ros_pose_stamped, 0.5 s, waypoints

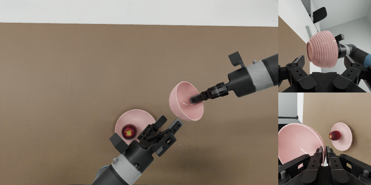R 509 -189 311, -28 77 -58, 20 -54 -82, 7. L 440 -95 358, 71 -69 -11, -13 -28 95, 85. Camera 431 1 869, 17 -1 -99, 1 -100 1
right_pose: {position: {x: 0.5090, y: -0.1894, z: 0.3112}, orientation: {x: -0.874, y: -0.154, z: 0.080, w: 0.454}}
right_gripper: {position: 0.0070}
left_pose: {position: {x: 0.4395, y: -0.0949, z: 0.3582}, orientation: {x: 0.721, y: 0.184, z: 0.350, w: 0.569}}
left_gripper: {position: 0.0847}

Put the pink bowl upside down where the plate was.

right_pose: {position: {x: 0.5002, y: -0.1807, z: 0.3281}, orientation: {x: -0.874, y: -0.154, z: 0.080, w: 0.454}}
right_gripper: {position: 0.0000}
left_pose: {position: {x: 0.4483, y: -0.1033, z: 0.3702}, orientation: {x: 0.721, y: 0.185, z: 0.350, w: 0.569}}
left_gripper: {position: 0.0850}
